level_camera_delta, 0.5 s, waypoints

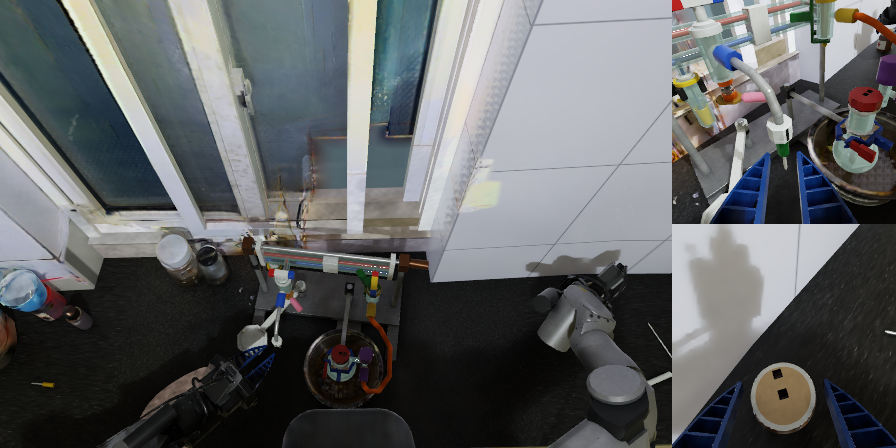R 592 1240 441, 56 70 44, 62 0 -78, 65. L -166 1133 271, 68 25 69, 70 7 -71, 21. Camera 1316, -1 89 45, 100 2 0

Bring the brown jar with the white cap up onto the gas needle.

R503506504500500500497 L500500500500500500501
